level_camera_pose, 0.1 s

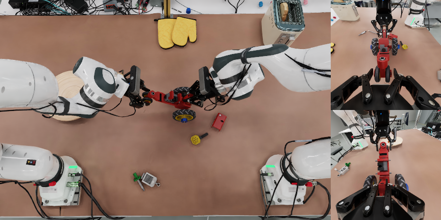R 86 898 399, -75 66 -3, 0 5 100, 17. L -93 883 399, 64 77 -2, 0 -2 -100, 70. Camera 1045, -1 93 36, 100 1 0
R522724350425566497500505600017 L477721350564577498500498400070

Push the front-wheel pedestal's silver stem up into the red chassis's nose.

R521724350424565497500505600000
